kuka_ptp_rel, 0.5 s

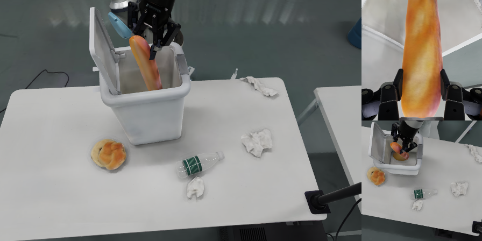R joints 151 -71 -104 -82 57 -112, 438 213 418, 57 -11 -82, 19 98 0, 48. Camera 797 476 864, -43 -19 -88, -42 91 1

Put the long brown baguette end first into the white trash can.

PTP_REL {A1 -2.24, A2 -3.80, A3 -15.03, A4 20.23, A5 0.53, A6 -2.57}
GRIP(7.9)
